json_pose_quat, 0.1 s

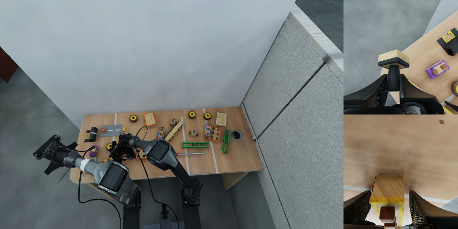R 199 283 16, -17 50 -85, -95 -32 0, 53. L 148 456 194, 21 33 -92, 83 -55 -1, 17. Camera -173 -37 1026, 56 -3 -83, -4 -100 0
{"right": {"position": [0.199, 0.283, 0.016], "rotation": [0.161, -0.781, 0.562, 0.222], "gripper": 0.053}, "left": {"position": [0.148, 0.456, 0.194], "rotation": [0.100, -0.863, -0.464, -0.175], "gripper": 0.017}}

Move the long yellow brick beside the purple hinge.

{"right": {"position": [0.198, 0.281, 0.020], "rotation": [0.160, -0.782, 0.560, 0.223]}, "left": {"gripper": 0.000}}
